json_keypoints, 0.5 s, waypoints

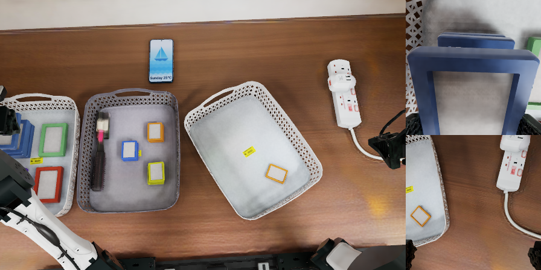R 241 -373 261, 53 23 -82, 24 -96 -11, 88. L 362 541 94, 6 5 -100, 0 -100 -5, 65. Camera 16 28 905, 36 -1 -93, -4 -100 -1
{"right": {"points": [177.9, -400.2, 359.8, 227.8, -320.9, 267.5, 254.1, -424.6, 255.4]}, "left": {"points": [355.4, 535.6, 214.0, 362.5, 498.6, 92.3, 362.3, 583.9, 96.3]}}

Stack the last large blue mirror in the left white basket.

{"right": {"points": [178.1, -399.9, 359.8, 228.0, -320.8, 267.5, 254.4, -424.4, 255.6]}, "left": {"points": [356.9, 536.7, 205.9, 362.9, 501.9, 84.5, 362.7, 581.3, 87.7]}}
